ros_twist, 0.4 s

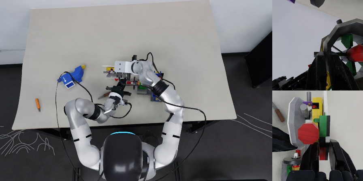R 403 19 215, 38 52 -77, 91 -7 41, 12. L 366 21 163, 91 -36 -21, 25 88 -40, 5. Camera -10 -36 1051, 34 0 -94, -1 -100 -1

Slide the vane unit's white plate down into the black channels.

right_twist: {linear: {x: 0.002, y: -0.003, z: -0.004}, angular: {x: -0.01, y: 0.00, z: -0.02}}
right_gripper: {position: 0.000}
left_twist: {linear: {x: 0.000, y: -0.002, z: 0.000}, angular: {x: 0.01, y: 0.01, z: 0.00}}
left_gripper: {position: 0.017}
